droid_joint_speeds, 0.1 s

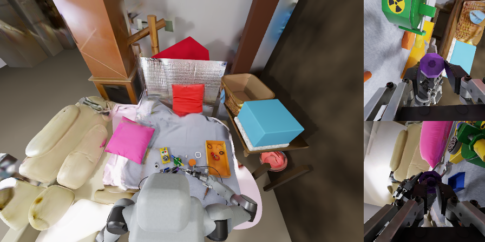R joints -41 44 -37 73 98 -14 -51, 408 -30 111, 29 96 -6, 30 -15 -94, 16. L joints 77 -65 -7 -94 -119 27 4, 406 -5 109, 62 -77 -14, 36 12 93, 36. Camera -60 -49 1330, 65 2 -76, 5 -100 2

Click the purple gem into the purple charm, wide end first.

[-0.01, 0.01, 0.00, -0.02, -0.01, 0.03, -0.04, 1.00, 0.01, -0.01, 0.00, -0.02, 0.00, -0.03, -0.02, 1.00]
